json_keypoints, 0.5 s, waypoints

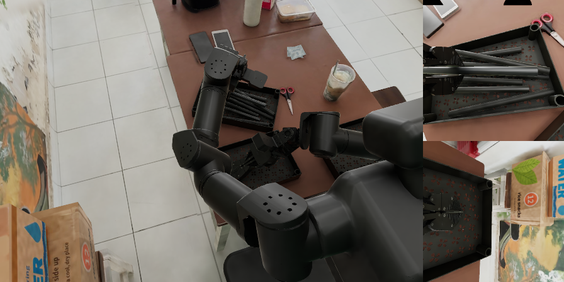R 314 202 21, -3 76 -65, 100 5 1, 0. L 617 110 78, 33 -9 -94, -68 66 -31, 15. Camera -78 385 987, 48 -14 -86, -29 -96 0
{"right": {"points": [317.3, 111.2, 99.8, 303.7, 201.4, 21.1, 323.7, 202.4, 21.4]}, "left": {"points": [576.7, 121.4, 190.8, 604.7, 122.0, 72.8, 628.7, 98.7, 83.6]}}

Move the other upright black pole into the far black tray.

{"right": {"points": [316.4, 109.0, 95.4, 302.6, 197.9, 15.4, 322.5, 198.8, 15.4]}, "left": {"points": [578.7, 120.2, 171.8, 612.2, 115.4, 56.2, 625.8, 102.2, 62.5]}}
